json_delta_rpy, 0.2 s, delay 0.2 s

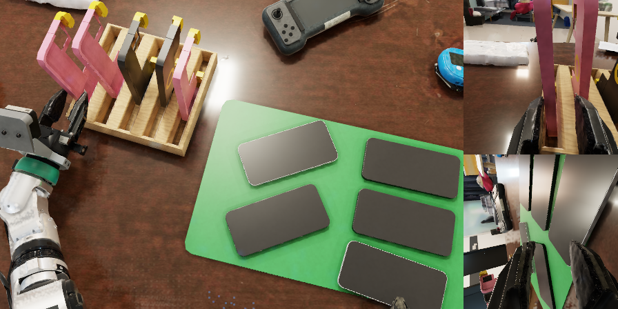R 161 -185 63, 90 -2 -42, -43 -1 -91, 31. L 365 323 70, 100 -9 -1, -9 -100 2, 30. Camera 120 25 705, 31 7 -95, 22 -98 0

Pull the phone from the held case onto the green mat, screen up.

{"right": {"position": {"x": 2.2, "y": -0.3, "z": 7.7}, "rotation": {"roll": -0.8, "pitch": -1.0, "yaw": 1.6}, "grip": 0.59}, "left": {"position": {"x": -17.2, "y": -5.3, "z": 6.5}, "rotation": {"roll": -0.4, "pitch": -1.7, "yaw": 8.3}, "grip": 0.43}}
